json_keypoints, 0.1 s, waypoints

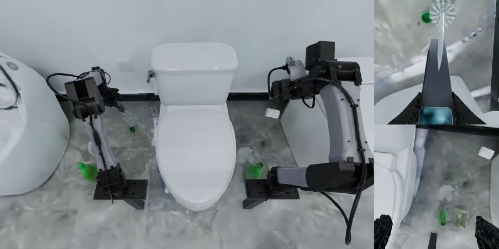R 273 -308 676, 48 8 -87, 12 -99 -3, 80. L 471 422 356, 15 -16 -98, 95 -26 19, 26. Camera -195 38 1228, 52 0 -85, 0 -100 0
{"right": {"points": [214.8, -317.8, 781.1, 266.7, -258.3, 677.8, 278.6, -357.9, 675.1]}, "left": {"points": [452.8, 441.2, 473.5, 492.7, 415.9, 360.8, 448.9, 427.9, 352.1]}}

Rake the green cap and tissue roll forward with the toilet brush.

{"right": {"points": [209.4, -264.2, 770.7, 275.4, -188.0, 688.6, 303.0, -284.3, 682.6]}, "left": {"points": [439.7, 438.5, 569.4, 471.8, 416.6, 455.5, 453.0, 421.9, 450.9]}}
